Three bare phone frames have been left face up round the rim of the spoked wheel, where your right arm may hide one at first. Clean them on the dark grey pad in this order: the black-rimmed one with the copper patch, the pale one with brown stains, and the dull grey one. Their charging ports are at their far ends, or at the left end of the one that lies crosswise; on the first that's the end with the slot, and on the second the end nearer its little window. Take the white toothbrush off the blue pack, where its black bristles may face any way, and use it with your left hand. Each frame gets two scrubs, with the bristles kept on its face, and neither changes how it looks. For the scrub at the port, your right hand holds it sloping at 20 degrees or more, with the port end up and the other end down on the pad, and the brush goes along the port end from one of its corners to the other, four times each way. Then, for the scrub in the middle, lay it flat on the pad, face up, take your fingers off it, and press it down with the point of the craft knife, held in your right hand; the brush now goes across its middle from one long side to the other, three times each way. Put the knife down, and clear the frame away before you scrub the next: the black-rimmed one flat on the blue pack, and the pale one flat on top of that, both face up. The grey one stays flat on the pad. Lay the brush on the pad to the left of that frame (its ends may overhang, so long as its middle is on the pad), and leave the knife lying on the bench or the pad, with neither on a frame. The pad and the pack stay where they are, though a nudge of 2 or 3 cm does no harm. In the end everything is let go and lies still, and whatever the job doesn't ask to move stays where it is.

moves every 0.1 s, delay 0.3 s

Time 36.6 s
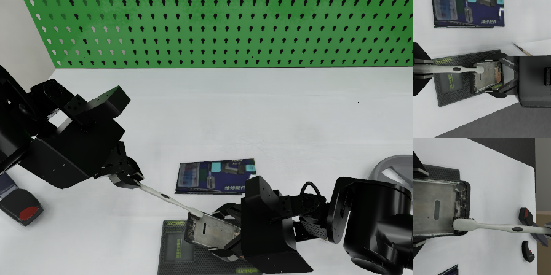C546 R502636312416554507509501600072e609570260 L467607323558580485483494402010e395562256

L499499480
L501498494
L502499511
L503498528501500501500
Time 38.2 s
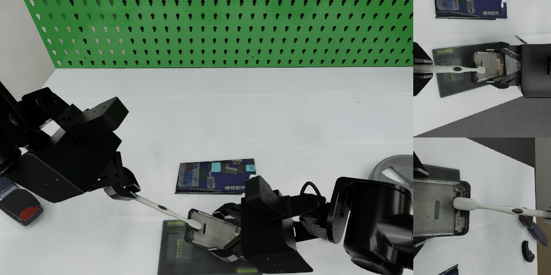C546 R502636312416554507509501600072e609570260 L467607317555582485483494402010e392561252

L502499511500500501500
L503498523
L503497524
L503498521
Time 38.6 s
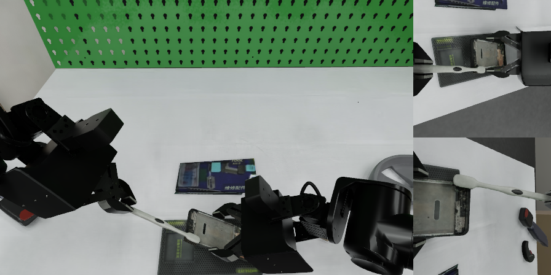C546 R502636312416554507509501600072e609570260 L466607312555582485483493402010e390559249

L503498517
L502498514
L502498511
L501498509
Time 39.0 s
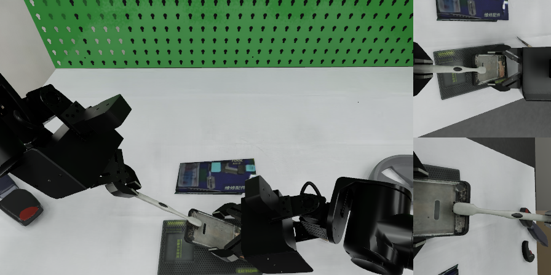C546 R502636312416554507509501600072e609570260 L467607320554583485484494402010e394561255

L501499508
L501499509
L502499508
L502498507501501501500
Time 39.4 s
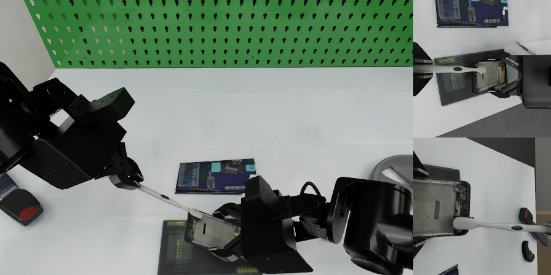C546 R502636312416554507509501600072e609570260 L467607325555583486484494402010e396562258

L501498504
L501498502
hold
hold
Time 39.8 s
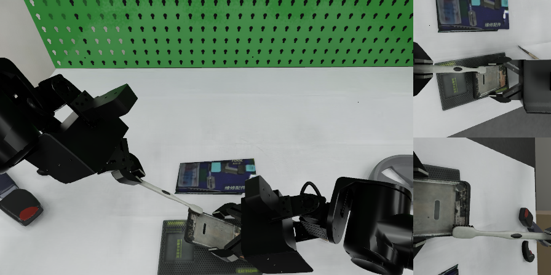C546 R502636312416554507509501600072e609570260 L467608327554583486483494402010e397562259

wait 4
R498501500500500496490 L498494500
R496503500500500492490 L497489500
R493506501500499487490 L496486501
R491508503500499484490 L497486501
R489507504500499484490 L498491501
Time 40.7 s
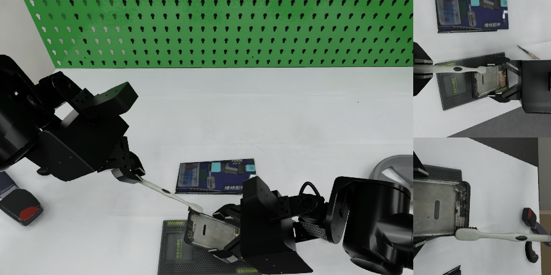C546 R502637312418557507510502599072e608569261 L467606327554583485483494402010e397562260

R489505505500499486490 L499495501
R490503504501499489490
R492502504501499491490
R493502503500499493490
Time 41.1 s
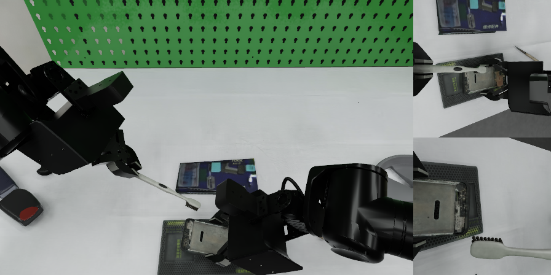C546 R501643311434575505510502599072e604568267 L466602328554583486483494402010e397561260

R494502504500499493490
R495501504501500495490
R495501503501500496490
R496503502500500496490
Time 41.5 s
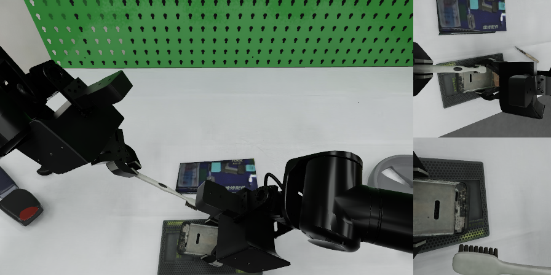C546 R500646312444583504510501600072e598568272 L466602328554583486483494402010e397560260

R497501502500499497517
R497497503501499500517
R498497504501500501514
R499498503501500500505
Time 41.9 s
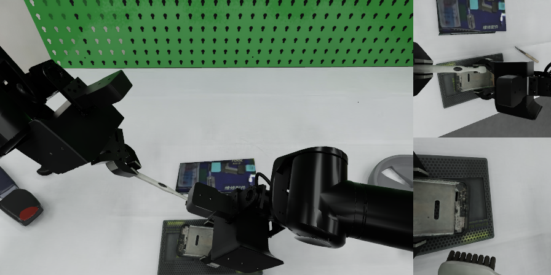C546 R499648312450587504510501600072e594568274 L466602328554583486483494402010e396560260

R499498503
R499498503
R498498502
R499499501
